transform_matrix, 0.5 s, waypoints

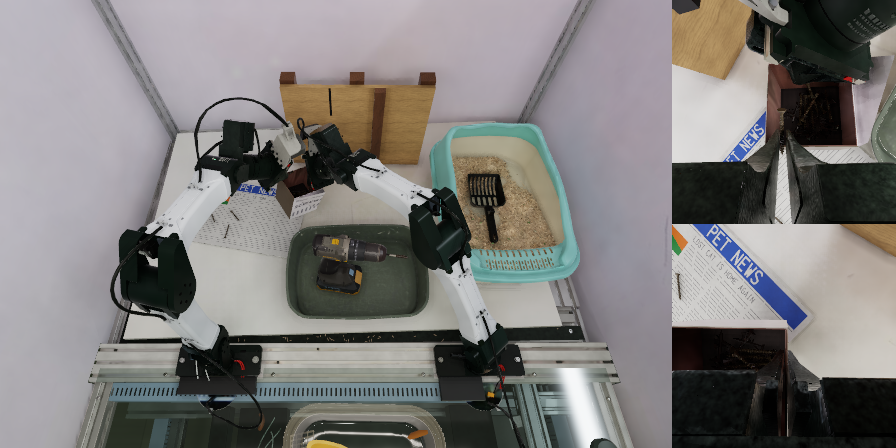R 458 98 119, 52 54 -66, 54 -81 -24, 3. L 424 155 192, 53 -57 -62, -83 -50 -25, 5. Camera -177 -3 949, 51 3 -86, 0 -100 -3
right matrix: 0.661 0.541 0.520 0.458 0.232 -0.806 0.545 0.098 0.714 -0.240 -0.658 0.119; gripper: 0.003
left matrix: 0.163 -0.829 0.534 0.424 -0.652 -0.497 -0.573 0.155 0.741 -0.255 -0.622 0.192; gripper: 0.005

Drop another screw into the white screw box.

right matrix: 0.660 0.547 0.515 0.459 0.223 -0.798 0.560 0.101 0.717 -0.255 -0.649 0.121; gripper: 0.000
left matrix: 0.138 -0.824 0.550 0.420 -0.625 -0.503 -0.597 0.136 0.769 -0.262 -0.584 0.197; gripper: 0.028
